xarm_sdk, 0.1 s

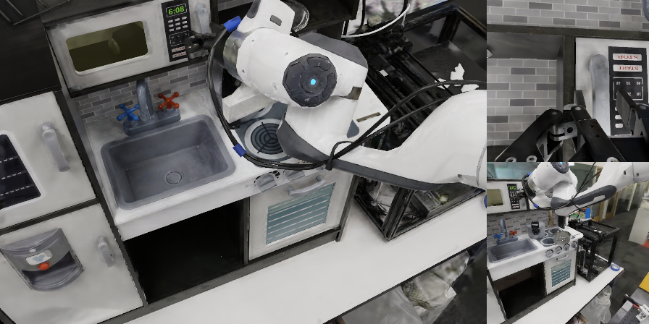R 759 259 804, 91 10 -41, -11 99 0, 37. Camera 58 501 1399, 55 -25 -80, -41 -91 0
arm.set_servo_cartesian([758.7, 258.8, 804.3, 179.8, 65.8, -174.2])
arm.set_gripper_position(363)

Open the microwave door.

arm.set_servo_cartesian([759.9, 258.9, 804.3, 179.8, 65.8, -174.5])
arm.set_gripper_position(362)
